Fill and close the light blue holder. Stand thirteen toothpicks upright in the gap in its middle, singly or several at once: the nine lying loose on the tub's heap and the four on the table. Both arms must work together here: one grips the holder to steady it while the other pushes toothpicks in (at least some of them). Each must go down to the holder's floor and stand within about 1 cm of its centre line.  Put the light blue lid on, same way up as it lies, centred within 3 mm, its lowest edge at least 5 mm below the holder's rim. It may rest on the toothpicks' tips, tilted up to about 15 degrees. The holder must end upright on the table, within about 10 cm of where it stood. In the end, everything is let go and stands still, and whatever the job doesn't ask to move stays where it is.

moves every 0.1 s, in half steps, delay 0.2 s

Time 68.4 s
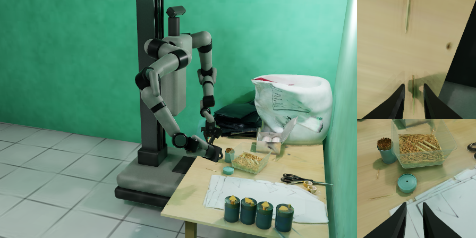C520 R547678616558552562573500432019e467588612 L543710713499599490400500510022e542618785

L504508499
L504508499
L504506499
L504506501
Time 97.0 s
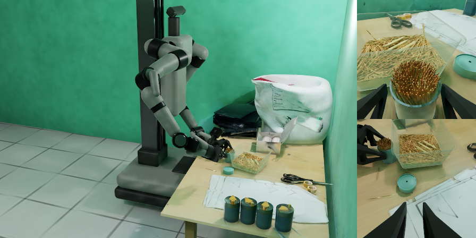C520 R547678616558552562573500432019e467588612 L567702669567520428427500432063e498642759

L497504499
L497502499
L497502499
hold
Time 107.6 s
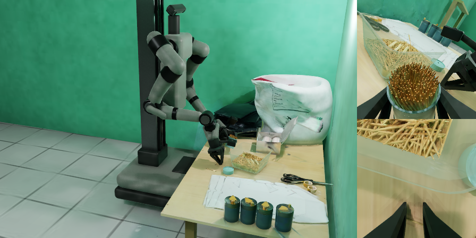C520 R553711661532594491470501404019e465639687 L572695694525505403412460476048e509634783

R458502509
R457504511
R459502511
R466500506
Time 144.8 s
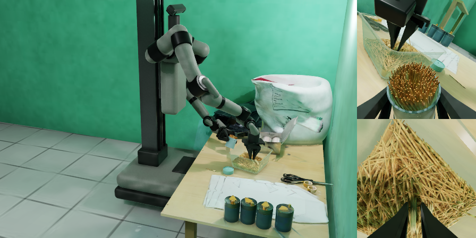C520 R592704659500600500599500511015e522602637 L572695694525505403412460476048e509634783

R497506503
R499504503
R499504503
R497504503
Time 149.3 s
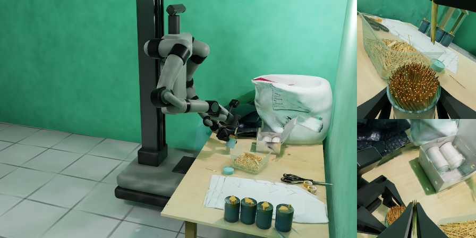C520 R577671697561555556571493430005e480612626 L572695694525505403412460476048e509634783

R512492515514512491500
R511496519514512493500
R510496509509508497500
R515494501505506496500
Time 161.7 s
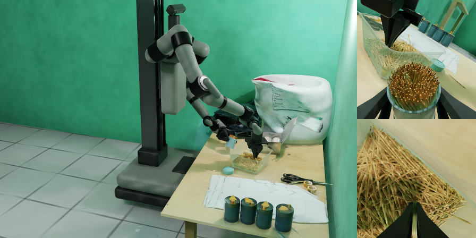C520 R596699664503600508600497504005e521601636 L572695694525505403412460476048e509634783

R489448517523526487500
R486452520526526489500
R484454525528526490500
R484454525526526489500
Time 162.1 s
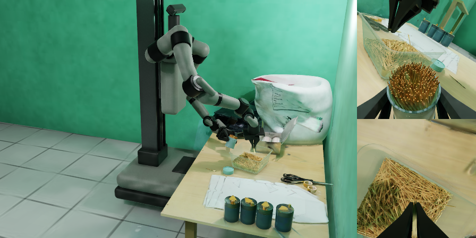C520 R594689670513596524599490489005e513600629 L572695694525505403412460476048e509634783

R484454525526526489500
R483458530528526490500
R484462527526526490500
R481468530526524490500
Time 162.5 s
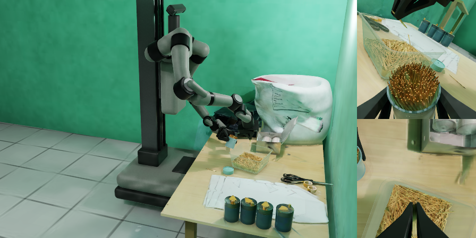C520 R591679678529587541593485466005e503603624 L572695694525505403412460476048e509634783

R480470533528524488500
R480476533528524488500
R479478537528524490500
R481482541528524490500
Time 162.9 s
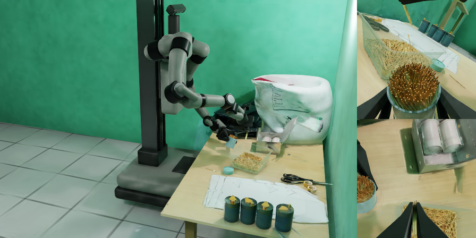C520 R588675684542576550585485450005e494607624 L572695694525505403412460476048e509634783

R483482540529524487500
R481490541529522487500
R482494538526520490500
R488494526517514494500
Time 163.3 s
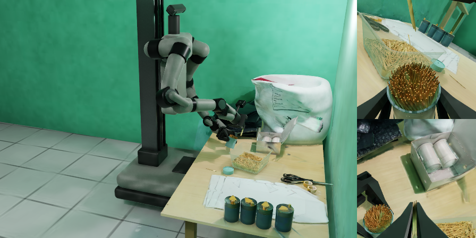C520 R584673694559559555573491432005e484614627 L572695694525505403412460476048e509634783

R495490521514512493500
R500486517514512493500
R497490520513510495500
R498488518512508493500
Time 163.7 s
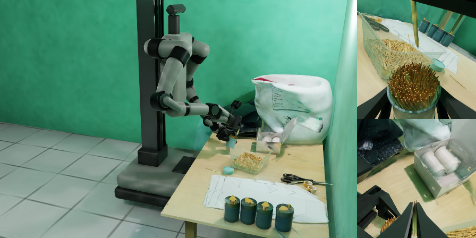C520 R581674697565552555567495426005e480618630 L572695694525505403412460476048e509634783

R503486514509506495500
R503490509507506495500
R503490509509506495500
R500490513509506495500
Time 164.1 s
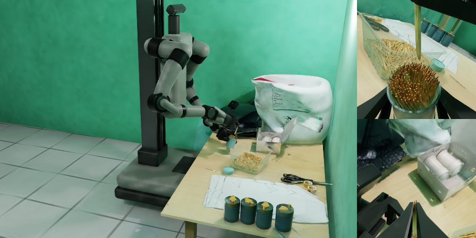C520 R580673701569547555563498423005e477620633 L572695694525505403412460476048e509634783

R503492508505506496500
R505492502
R508492499
R508492497
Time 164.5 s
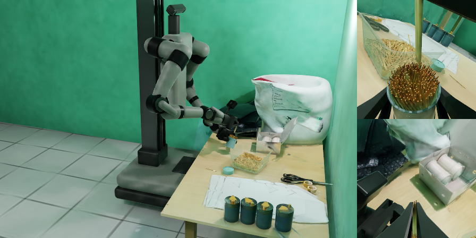C520 R579673703572543555561501420005e475622634 L572695694525505403412460476048e509634783

R508490497
R508490497
R508492497
R506494498
R504494499
R504494499
R503496497
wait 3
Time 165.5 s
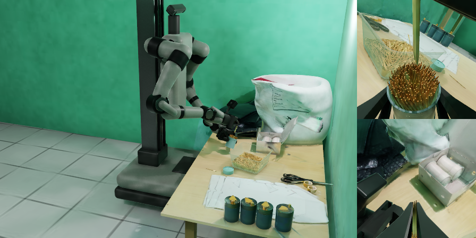C520 R580672703572543555560500420005e475622634 L572695694525505403412460476048e509634783

hold
R497508499
R494516496
R489526493
R486528497
R482534498
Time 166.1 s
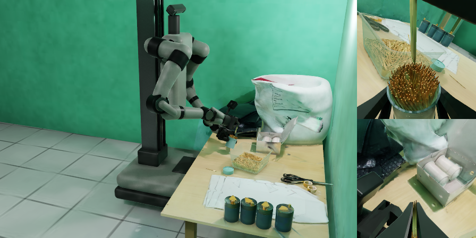C520 R581673701573542554560499420005e475622635 L572695694525505403412460476048e509634783

R480534499
R485530499
R486518503
R488516502
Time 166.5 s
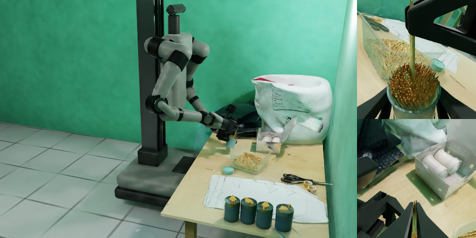C520 R578679700573542554560499420005e474622635 L572695694525505403412460476048e509634783

R490516502
R487520500
R487520500
R490518502
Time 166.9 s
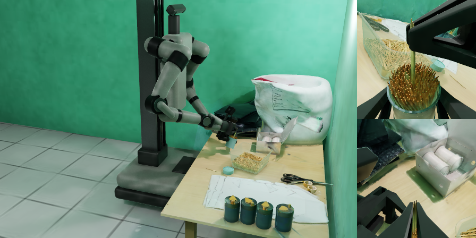C520 R577681699573542554560499420005e474623636 L572695694525505403412460476048e509634783

R490518502
R491512503
R493506505
R493504505
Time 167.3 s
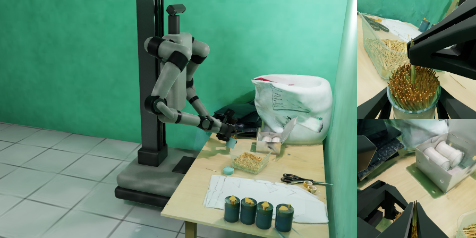C520 R577683699573542554560499420005e473623636 L572695694525505403412460476048e509634783

R493504505
R495504504
R497502503
hold
hold
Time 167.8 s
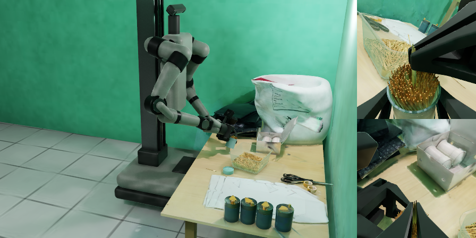C520 R576684699572543554560500420005e473623636 L572695694525505403412460476048e509634783

hold
R498498501502500499518
R500498500500500500518
R500498500500500500512
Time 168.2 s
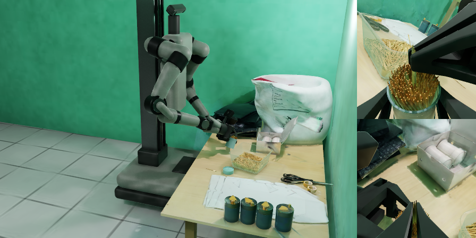C520 R576684699573542555560500420016e473623636 L572695694525505403412460476048e509634783

hold
hold
hold
hold
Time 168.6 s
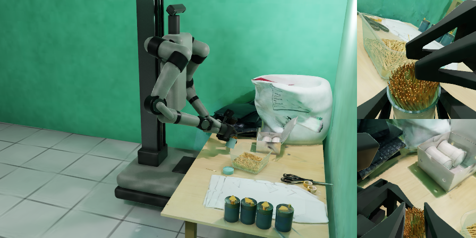C520 R576684699573542555560500420022e472623636 L572695694525505403412460476048e509634783

R493482492
R484464487498498501500
R471468474490486502500
R467486461479478501500
R469502456475472501500
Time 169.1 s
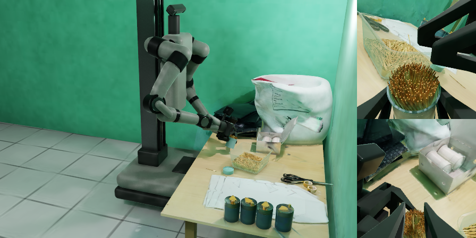C520 R573678697570543557565497424022e472618631 L572695694525505403412460476048e509634783

R472510463475470501500
R471514468475468501500
R473512467474468499500
R474508465476468498500
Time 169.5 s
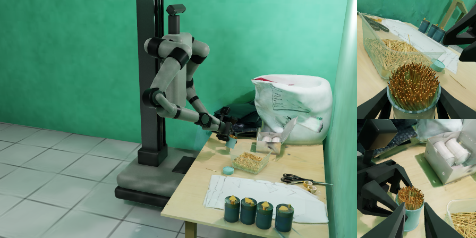C520 R568680691558553562578486439022e473610624 L572695694525505403412460476048e509634783

R474512463476470498500
R473514461474470499500
R472514463475468501500
R472512463475468501500
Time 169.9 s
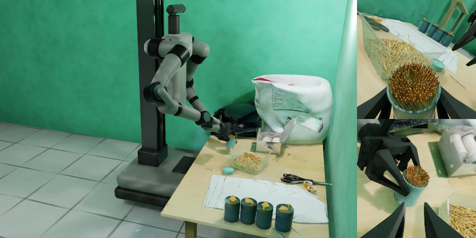C520 R563682684545563563589476460022e475604620 L572695694525505403412460476048e509634783

R474512463476470498500
R472512465477470500500
R472514463475468501500
R474510463476468498500
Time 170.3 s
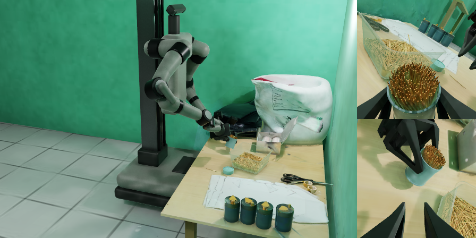C520 R557686677530575559595471489022e476598617 L572695694525505403412460476048e509634783

R475510460476470498500
R471512462475470501500
R472512463475468501500
R474512463477468500500
